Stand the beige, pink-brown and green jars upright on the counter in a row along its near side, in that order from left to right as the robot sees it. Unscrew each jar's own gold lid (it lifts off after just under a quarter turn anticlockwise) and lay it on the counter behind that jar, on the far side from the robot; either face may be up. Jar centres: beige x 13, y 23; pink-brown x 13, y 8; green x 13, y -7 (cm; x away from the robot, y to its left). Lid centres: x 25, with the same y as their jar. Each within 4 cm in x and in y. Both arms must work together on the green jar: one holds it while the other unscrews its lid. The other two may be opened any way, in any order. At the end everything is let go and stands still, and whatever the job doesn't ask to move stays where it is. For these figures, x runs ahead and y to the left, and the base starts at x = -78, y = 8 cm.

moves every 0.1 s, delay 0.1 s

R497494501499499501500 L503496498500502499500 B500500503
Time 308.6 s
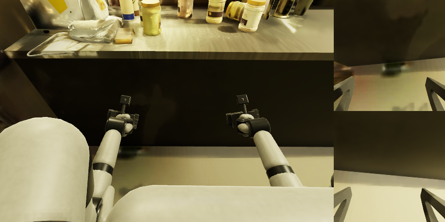C547 R589653383516563576597476499089e576602266 L448655385488566574597523496089e454602266

R494490502498497502500 L504493496500504499500
R487475506497494503500 L511483492501508497500
R482465508495491504500 L516480487501511496500
R478453512496489505500 L521475484502514494500
R478451512495489505500 L522475483502516494500
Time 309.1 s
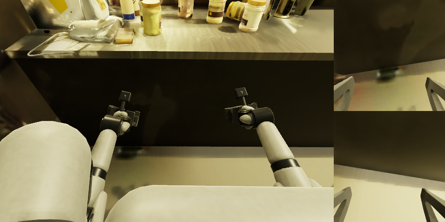C547 R583643385506569573598481510089e579600268 L453646383501563578597518485090e450602262

R477452511495488505500 L521473483502516494500
R477451512495488505500 L518472483503515494500
R478450512496488504500 L517470485504514493500
R477449512496487504500 L519471485504514493500
R476450512496487504500 L520469486505515492500
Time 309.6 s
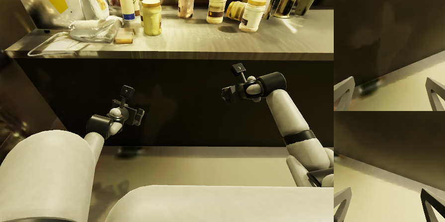C547 R571620390485575565594491532089e587589278 L466631376530556577591507459090e441601253

R478450513497488504500 L520468487505515492500
R479452509497488503500 L520468487505515493500
R479453504496487502500 L522467486505515493500
R479452497496487500500 L522466484505517494500
R480451492496487498500 L523466481505518495500
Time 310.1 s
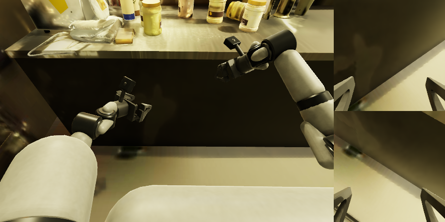C547 R557594394466577553583499555089e593569291 L478612368561541568575499434090e435598249

R479451487496486497500 L523465480505518496500
R478449485497486497500 L525465480504518496500
R480448485497486496500 L525465481504519496500
R479449484497486496500 L524464481504519496500e484485508
R479448485497486496500 L524460483504519496500e484484512
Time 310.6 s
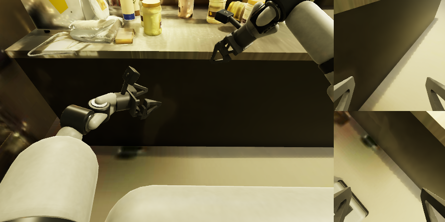C547 R544571386458583537566499575089e596546295 L491595358583529547550498413090e431594250

R481449486498487496500e498439500 L525461482504519496500
R479448486498487496500e493439498 L525461482504518496500
R479446486499487496500 L527462481503519495500
R480455491500489497500 L524469484502516496500
R480468494500491498500 L520476487501513496500e493487516
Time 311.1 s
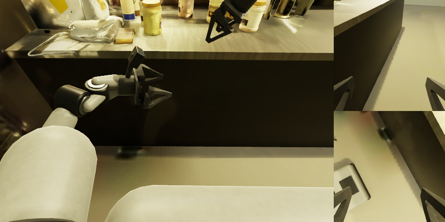C547 R534548378457587523547500588089e593522296 L503576349596520521521501402090e427589256

R485487498500495499500 L511487492500508498500e493488509
R490498501 L504496496499504500500
R493503503500499500500 L500502499
R495504504e494495501 L502502498
R496504504e495495501 L501502498
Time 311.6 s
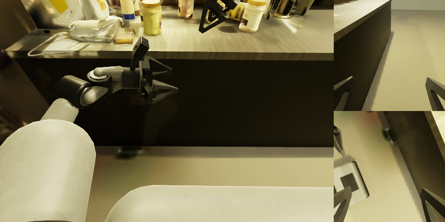C547 R529547378458588520542499591089e589517297 L506572347597517514514501401089e425586260

R496500503 L501502498e494492501
R496498503 L501503499e494492501
R498498502 L501503500
R500498502 L500503501
R500498502 L500502501
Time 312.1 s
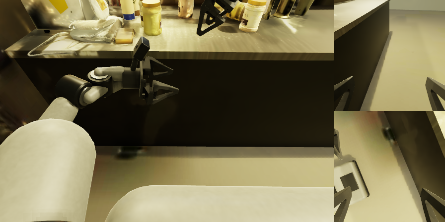C547 R527548378458588520542500591089e588516297 L506572346598517513513500401089e424584260

R500498502
R500498502
R500498501
hold
hold
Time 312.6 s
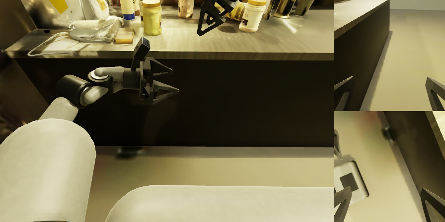C547 R527548379457588520542499591089e588516298 L506572347598518513513500401089e424584260

hold
B505499501
B510498503
B514497505
B517496506
B518495506
B519495506
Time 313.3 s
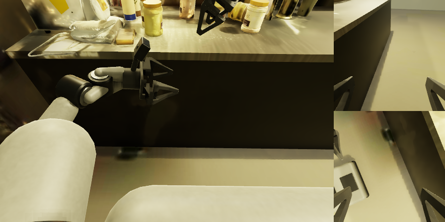C547 R524545380457588520542499591089e585514299 L503570348597518514514500401089e421582261

B519495506
B519495506
B519495506
B519495505
B519495505
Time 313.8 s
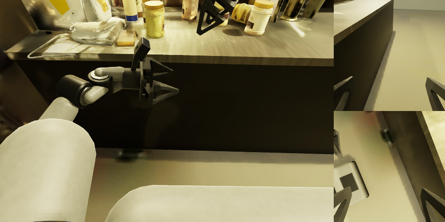C547 R527548379457588520541499591089e589516298 L506573347597518514515500401089e425584259

B519495506
B519495506
B518495506
B518495506
B518495506
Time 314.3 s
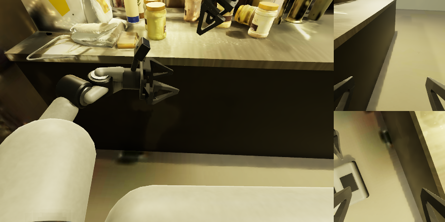C547 R525548377457588520541499591089e586517296 L504573344597518514514500401089e423585257

B519495506
B519495506
B519495506
B519495505
B518495505
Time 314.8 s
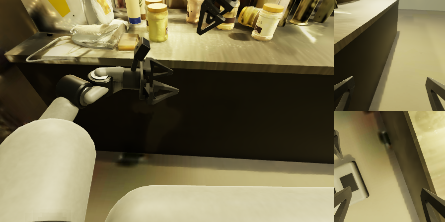C546 R527548382457588521542499591089e587517300 L506573350598518513513500401089e423585263

B518495506
B518495506
B519495506
B519495506
B519495505
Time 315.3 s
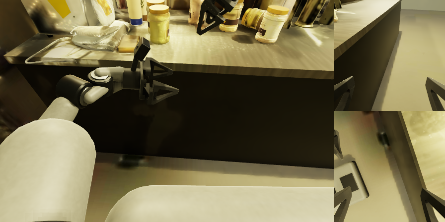C546 R528545381458588521543499590089e587514299 L506570349598518512512500401089e422582263

B519495506
B519495506
B519495506
B518495506
B518495505
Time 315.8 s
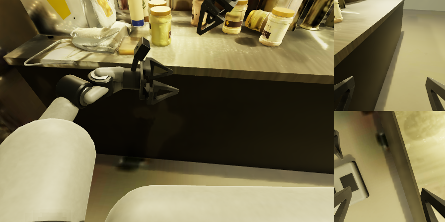C546 R527542385457588520542499591089e588511304 L506567353598518513514500401089e424579266

B518495505
B519495506
B519495506
B519495506
B519495506
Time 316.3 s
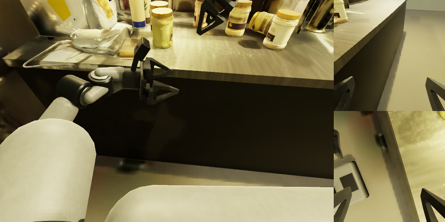C546 R528546380457588521542499591089e588515298 L506571348598518513513500401089e424583261

B518495506
B518495506
B518495506
B519495506
B519495506
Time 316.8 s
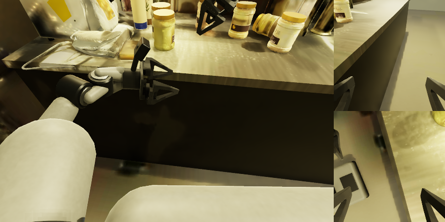C547 R528551383457588520542499591089e589519302 L507575351597518514514500401089e425587264

B519494505
B519494505
B518494506
B518495506
B518495506
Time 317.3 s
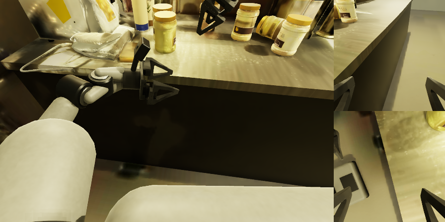C547 R526549379457588520542499591089e587517298 L505574347597518514514500401089e423585260

B519495506
B519495506
B519495505
B519495505
B518495506
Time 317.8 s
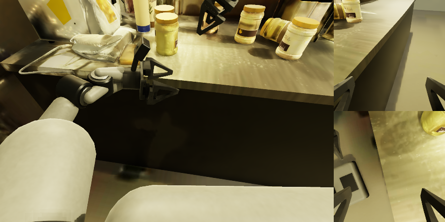C547 R525544383457588521542499591089e586513302 L504569351598518513513500401089e422581264

B518495506
B518495506
B519495506
B519495506
B519495506
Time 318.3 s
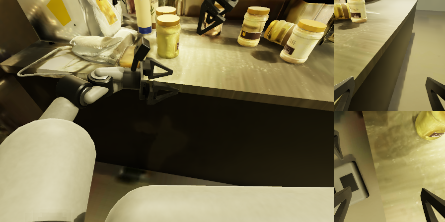C547 R526546381457588520542499591089e588515300 L506571349597518514514500401089e424583262

B519495506
B518495506
B518495506
B518495505
B519495505
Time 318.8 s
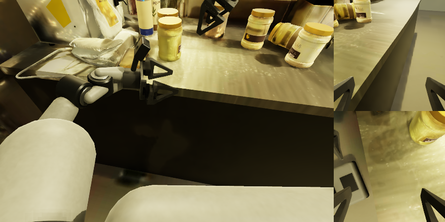C547 R526548382457588521543499590089e586516300 L505573350598518513513500401089e422584264

B519495506
B519494506
B519494506
B518494506
B518495506
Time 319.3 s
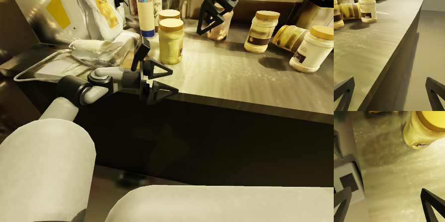C547 R527547382457588520542499591089e588516301 L506572350597518514514500401089e424584263

B518495506
B518495506
B519495505
B519495505
B519495506
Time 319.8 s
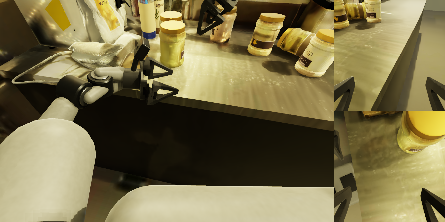C547 R525552382457588521542499591089e585521300 L504577350598518513513500401089e421589263

B519495506
B518495506
B518495506
B518495506
B518495506
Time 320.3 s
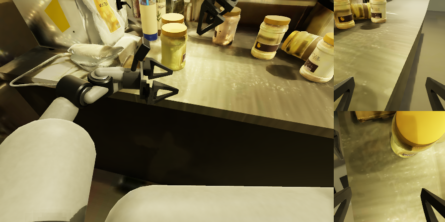C547 R525547380457588520542499591089e586515299 L505572348597518514514500401089e422583261

B519495506
B519495505
B519495506
B519495506
B518495506
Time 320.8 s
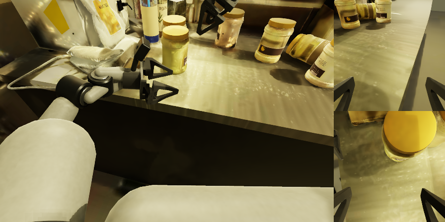C547 R528550379457588520541499591089e590519298 L507575347597518514514500401089e426587260

B518495506
B518495505
B518495506
B519495506
B519495506
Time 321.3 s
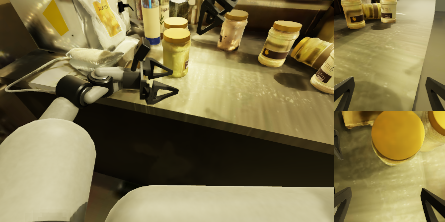C547 R529545380457588521543499590089e589514298 L508570348598518512513500401089e425582262

B519495506
B519495505
B519496505
B519496506
B519496506
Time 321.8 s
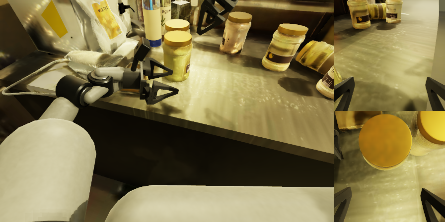C547 R525544382457588520542499591089e586512301 L504569350597518514514500401089e422580263

B519496506
B519496506
B514497504
B509499502
hold
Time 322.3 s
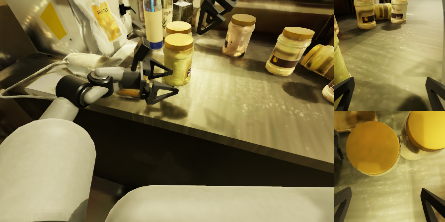C547 R527549380457588520541499591089e589518299 L507574348597518515515500401089e425586259

hold
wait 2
R496503498500500499493 L499501498
R492505495500500499493 L499503496501501499500
R485511489499500499504 L498505493
R480517485499501500506 L498508490501501499500
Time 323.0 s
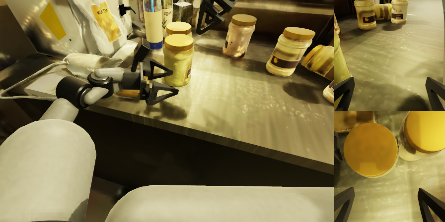C547 R526550379458588521541498591083e589519299 L507575347598517514514500401089e425586259

R482520488 L497506492
R485521491499500500500e497510505 L499503493501501499500e494496493
R490518497e496504503 L498500496e493493497
R493514500 L498500499
R493507504
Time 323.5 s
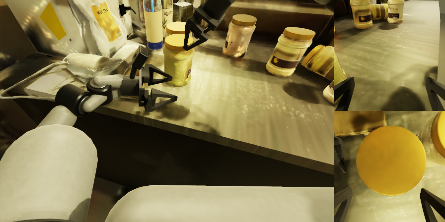C547 R518558374458588520542499591088e587524302 L506577343598516513513500401089e424586255

R492505504
R492504505
R492503505
R491502504e490491502 Le494492500
R489502503e489489502 Le493491500
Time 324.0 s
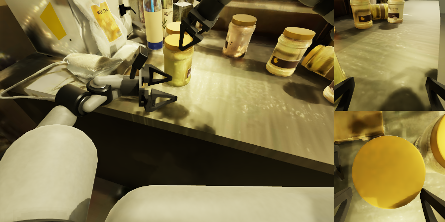C547 R515560377458588521543499590088e584524303 L506577344598515513513501401089e423585255

R490499503
R490498502
R492499501
R494499500
R496500500500499499481
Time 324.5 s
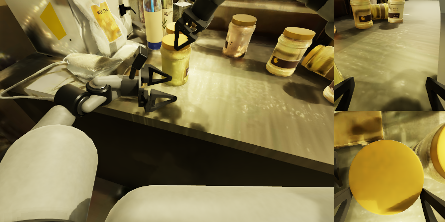C547 R512560378458588520543499590088e581522304 L506577343598515513513501401089e422583255

R497500500500499499481 Le495493501
R498500500500499500482 Le496493501
R498500500500500500482
R499500500500500500482
R499497499
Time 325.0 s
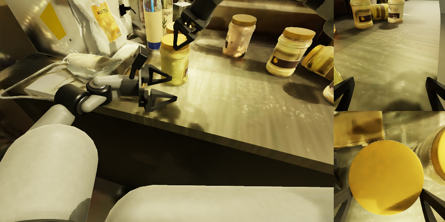C547 R511560378458589520542499591086e581521304 L506577343598515513513501401089e421582256

R499494499
R503488500e499484495 L503500501
R507482500e500479492 L505500503500499500500
R521478502 L513500508500497500500
R532477504502500501490 L519500513501494500500e504499514
R527484504 L515499509501496500500e501496511
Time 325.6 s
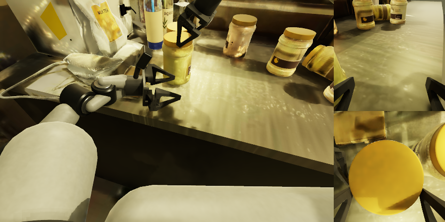C547 R517556377458589518541502591086e583516301 L511578346597514517517499402089e422583258

R528488502 L514498511501496501500
R529489501503498500490 L518499515501495501500
R537488501 L524499514500494500500
R542488501503502499490 L524497515501492499500
R541489496502504499490 L525496514501492499500
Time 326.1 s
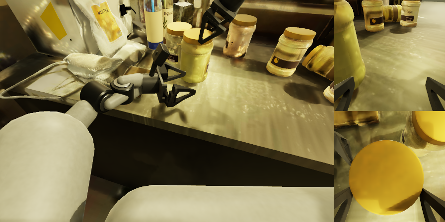C547 R531555377458589518541501591086e591513295 L519578351596514525525500403089e426584264

R534490493502503500490 L523497512500492499500e512503514
R530493488502506501490 L522496510501490499500e511503511
R529496482501508501490 L522495507502489499500
R528498482501509500490 L521494505502490498500
R520494492502507500490 L514493501501495498500
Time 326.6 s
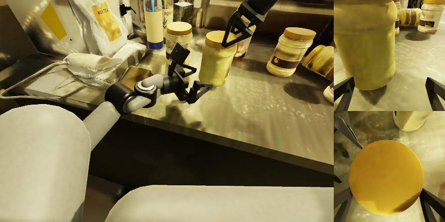C547 R548556370461589522550501587086e602512285 L531577357589512543544500410089e433588269

R515495495502506500490 L512493501501496499500
R511497492502505501490 L513496502501495499500e505498507
R511500490502505501490 L515495500501495499500e505497508
R513499493502505500490 L510494503502496499500
R509496498502504499490 L504497503
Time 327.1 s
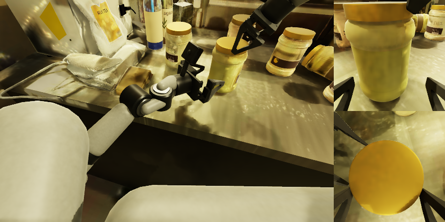C547 R554558366463589526557501582086e607513280 L537575358586509550550500413089e437589272

R503495500 L504499502
R501497501 L505499503
R500500500 L506499503501499500500e500493508
R501500501 L506499503e498492508
R502500501 L503498502
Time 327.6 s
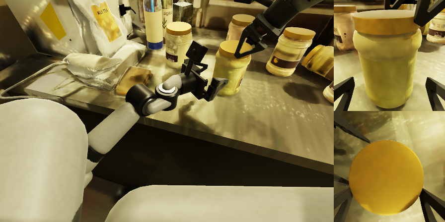C547 R555560365464589526558500581086e608513279 L540575359586508551551500414089e439589274

R501501501 L502499502
R501503501 L504499501
R501503501 L503500500
R502503500 L502498500e498496503
R502502500 Le498495503
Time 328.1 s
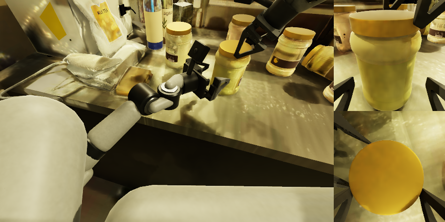C547 R555560365463589528558499581086e609514278 L541575359585508551551500414089e439588275

R502502500
R502502500
R501502500
R501502500
R501502500
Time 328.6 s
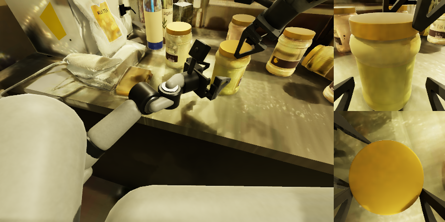C547 R555560365463589528558499581086e609514278 L541574359586508551551501414089e438587276

hold
L502500502
L504500503
L508499508499499500500
L513497511
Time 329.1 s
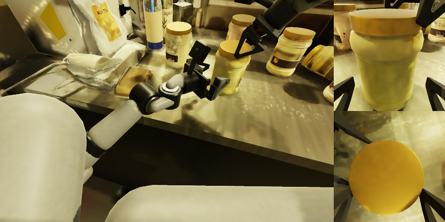C547 R555560365463589528559499581086e609514278 L542576361585509552552499414089e439587277

L514497511
L513498510e511497513
L510498508e508496511
L508497506
L506496503
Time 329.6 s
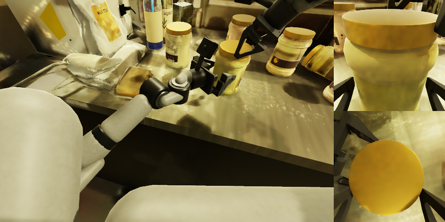C547 R555560366463589528559498581086e609514278 L547576365585510552552499415089e444587282

L505496502
L503497501501499500479
R499501499 L503496501501500501479
L502497501501500501481
R498501498 L502496500501500500481
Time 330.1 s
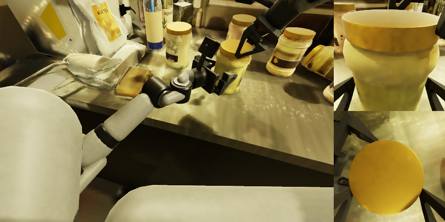C547 R556560366464589529559498581086e609514278 L548576366585510552552499415088e445587282

R498501498 L502496500501500500481
R498501499499498501490 L502497500
R498501499499495501490 L501497500
R498501499499489501490 L501497499
R498501500499484500490 L500498500
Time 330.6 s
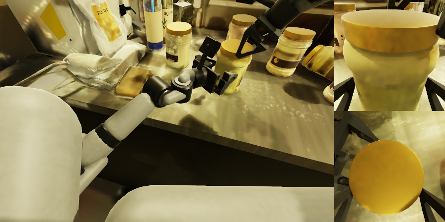C547 R556560366462588527556498583086e609514278 L548576366585510552553499415088e445587283

R498501500499481500490
R498501500499479500490
R498500500499480500490 L500499500500502499490
R497500500498482500490 L500499501500505499490
R497499500499485500490 L499498501501511500490
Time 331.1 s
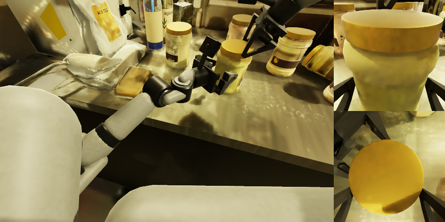C547 R557560368456589513524498597086e609514278 L549576366586510550550500414088e445585284

R496499501499487501490 L498499501500515500490
R494498501499489501490 L497500503500518500490
R494498501500490501490 L497500503500520500490
R494498501500489500490 L497498503500520500490
R494498501500489500490 L499498503500520500490
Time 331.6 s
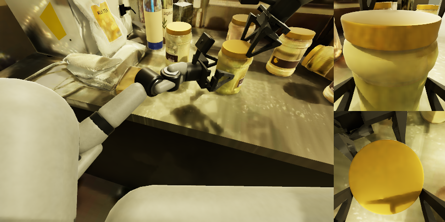C547 R558560368455589504507499600086e608515280 L548576367597510521521500402088e445580289

R493497501500490501490 L499498503500520500490
R494498502500490501490 L500498503500520500490
R495498502500491501490 L501498502500519499490
R495497501501492500490 L502497502500517499490
R496496501501494500490 L502497501500512499490
